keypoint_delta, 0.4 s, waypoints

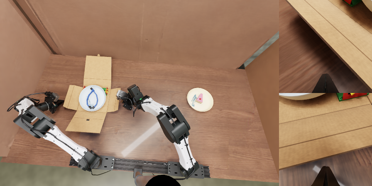R -100 894 367, -66 72 24, 32 -2 95, 0. L -512 907 373, 54 62 57, 72 1 -69, 0. Camera 932, 2 90 44, 100 -2 0

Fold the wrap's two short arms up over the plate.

R481495498503503495503504495 L519492498507488505507489505
